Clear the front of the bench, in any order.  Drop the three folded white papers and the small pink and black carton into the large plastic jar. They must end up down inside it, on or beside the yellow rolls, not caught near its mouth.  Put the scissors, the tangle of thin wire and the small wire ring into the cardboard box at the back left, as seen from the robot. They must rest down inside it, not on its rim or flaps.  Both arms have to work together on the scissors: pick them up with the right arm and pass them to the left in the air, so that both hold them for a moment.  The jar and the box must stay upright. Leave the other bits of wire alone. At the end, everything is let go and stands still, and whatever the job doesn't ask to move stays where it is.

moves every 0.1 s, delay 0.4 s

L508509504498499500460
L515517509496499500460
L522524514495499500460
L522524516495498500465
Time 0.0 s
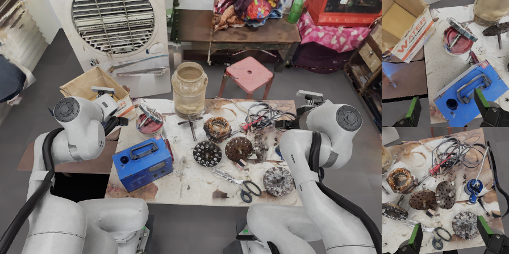C556 R602693377501587550600503493088e580653227 L424697383504588547600497497087e434651235

L523524514495498500474
L523523514495498500484
L523523515495498499493
L522523515495498499500
L523524515495498500500
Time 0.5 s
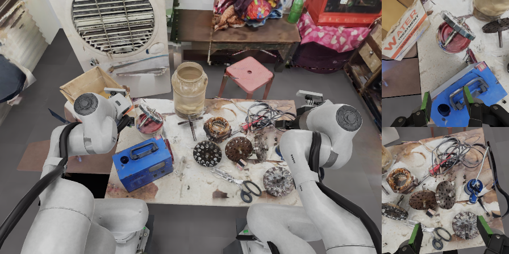C556 R602693377501587550600503493088e580653227 L434709389503592539600497499046e434643244

L523524514495498500500
L523523514495498500500
L522524515495498500500
L523524515495498500500
L524524514495498499500
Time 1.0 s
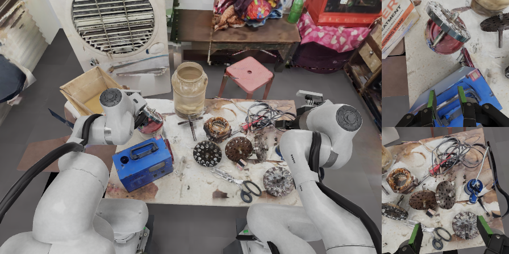C556 R602693377501587550600503493088e580653227 L445722396502595530600496503039e435633260

L523524514495498499500
L522524514495498500500
L522525514495498500500
L520526514496498500500
L519526513496499500500
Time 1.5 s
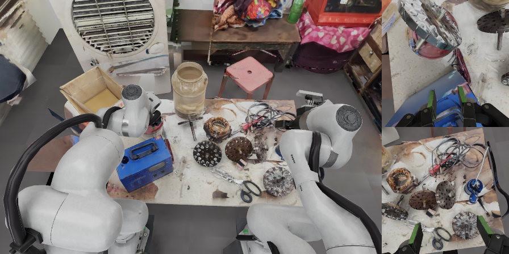C556 R602693377501587550600503493088e580653227 L456735403502598521600496507039e437627281

L519527512495499501500
L519527512495498501500
L518529512495498500500
L518529512496498500500
L516530511
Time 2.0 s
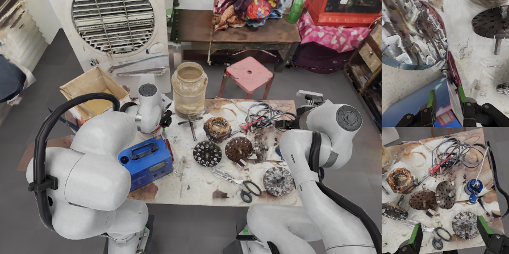C556 R602693377501587550600503493088e580653227 L467749409502599512599496510039e439626301

L516530510
L516530508
L510517506
L507515505
L505515503499500500500
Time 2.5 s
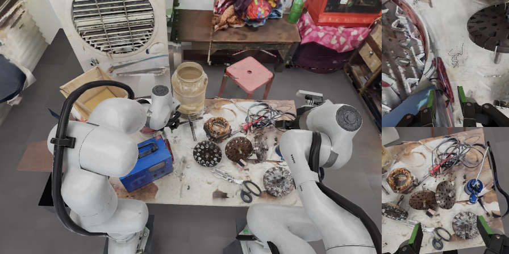C556 R602693377501587550600503493088e580653227 L475764414502600506599497512039e441629320

L508520503
L507517505
L503510504
L503509502
L503508502
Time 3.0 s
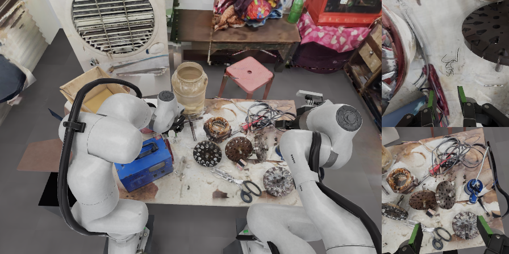C556 R602693377501587550600503493088e580653227 L480775415503600505599497512039e442633330

L503506502
L502505502
L502506502
L503508502
L503506502
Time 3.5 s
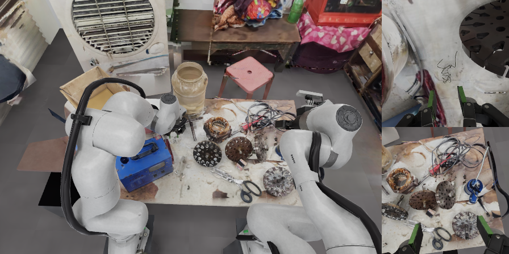C556 R602693377501587550600503493088e580653227 L482779416502600505599497512039e443636335

L501502502
hold
hold
hold
hold
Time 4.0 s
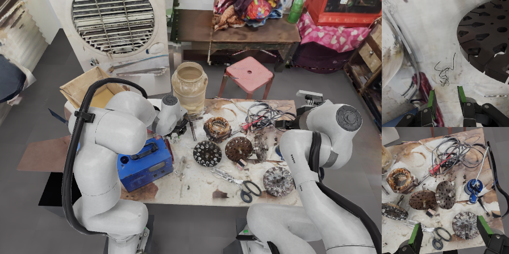C556 R602693377501587550600503493088e580653227 L483781417503600505599497512039e443638337

L500509502
L500517503
L501520503
L501514503
L501508502
L501507502
L501509501
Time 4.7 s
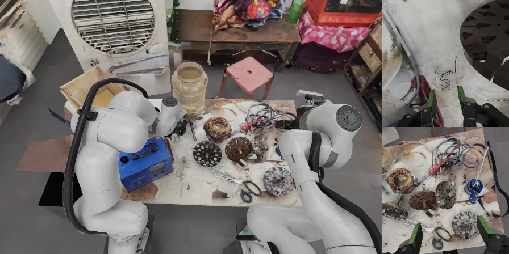C556 R602693377501587550600503493088e580653227 L482787417502600505599497512039e444639340

L500508501
L500507501
L501506501
L501505501
L501504501
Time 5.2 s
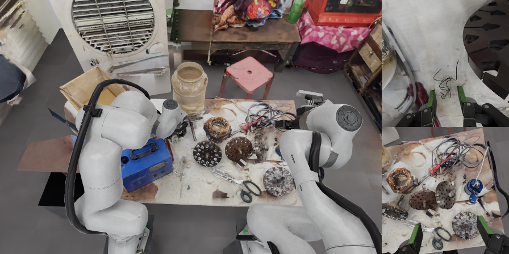C556 R602693377501587550600503493088e580653227 L483791418502600505599497512039e445642344

L500502501
hold
hold
hold
L500500501500499500460
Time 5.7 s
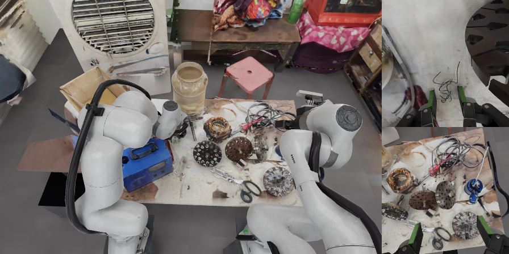C556 R602693377501587550600503493088e580653227 L483793418502600505599497512039e445643345

L500501501500499500460
L500501501500500500463
L500501500500500500471
L498504498499500500478
L498505498499500500478
L498505498499500500478
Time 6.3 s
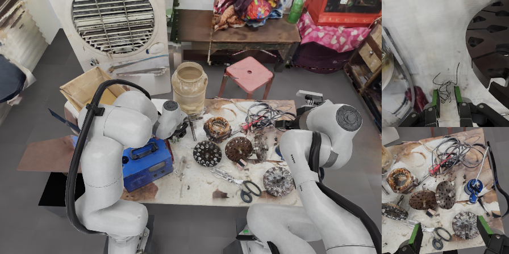C556 R602693377501587550600503493088e580653227 L483792419502600506599497513022e445643345

L498505498
L498505498
L498505498
L498505498
L498505498
L498505498
L498505498
L498505498
L498492497
L498480496
L497458489500494501480
L498445483502488501490
L497438484502486501500
L495441489502487501500
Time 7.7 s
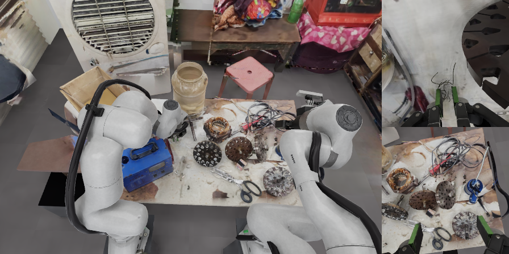C556 R602693377501587550600503493088e580653227 L483788419502600506599497512010e445640340

L500500500500500500500
L500500500500500500500
L501505501500497499500
L496479502
L499492496
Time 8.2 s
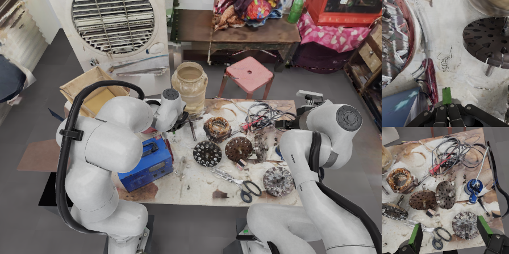C556 R602693377501587550600503493088e580653227 L481763414498599510596499528000e443630322

L502507498
L501503501
L500497500
L499498498
hold
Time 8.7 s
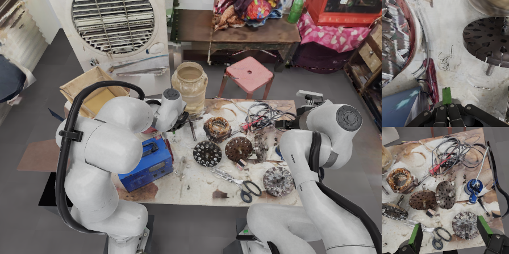C556 R602693377501587550600503493088e580653227 L482765414499600510595498530000e443630322

hold
hold
hold
L500512502499502500539
L500525505498505500539
